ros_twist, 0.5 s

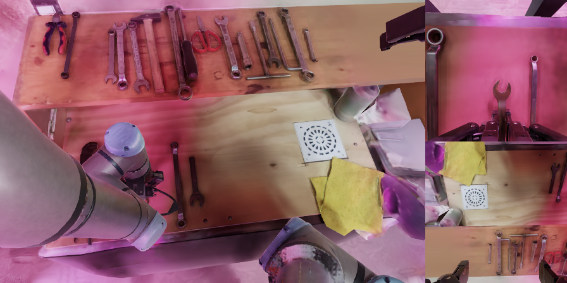R 375 -372 583, 48 1 -87, 2 100 3, 88. L 379 103 35, 0 -1 -100, 0 100 -1, 10. Camera 71 1 902, 45 -13 -88, -14 -99 7

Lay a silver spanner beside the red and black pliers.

right_twist: {linear: {x: 0.000, y: 0.000, z: 0.000}, angular: {x: 0.00, y: 0.00, z: 0.00}}
right_gripper: {position: 0.088}
left_twist: {linear: {x: 0.001, y: 0.000, z: -0.002}, angular: {x: 0.00, y: 0.00, z: 0.00}}
left_gripper: {position: 0.021}
